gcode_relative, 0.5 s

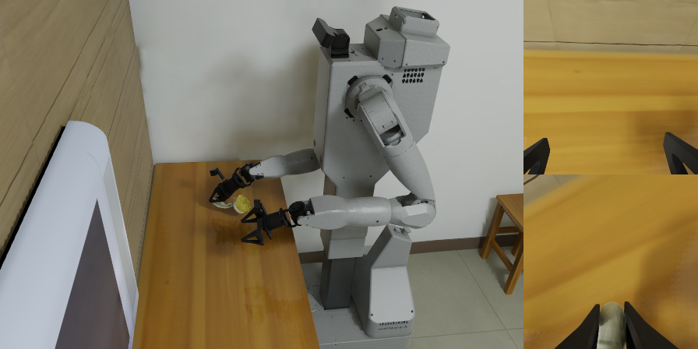R 550 -118 65, 75 -11 -65, -36 -89 -28, 19. L 442 229 178, 92 -12 -38, -9 -99 9, 89. Camera 536 1577 1343, -10 -82 -56, -99 12 0

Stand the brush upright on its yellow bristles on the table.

T1 G91 G1 X5.5 Y45.1 Z53.8 A2.3 B-11.5 C8.5 S0.0
T2 G91 G1 X1.1 Y-13.6 Z-0.7 A-10.3 B1.7 C-10.5 S89.4
